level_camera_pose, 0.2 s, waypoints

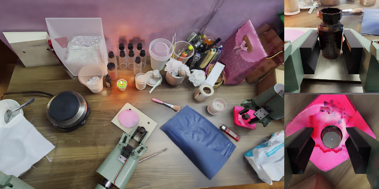R 460 597 189, 0 100 -1, -61 1 79, 37. L 27 598 119, 51 26 82, 85 0 -53, 24. Camera 626, 5 91 42, 100 -5 0
R615649297500600499439501579037 L507650280551526582585500447024

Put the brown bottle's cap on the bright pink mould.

R615647297500600500439500579038 L507650280551526582585500447015
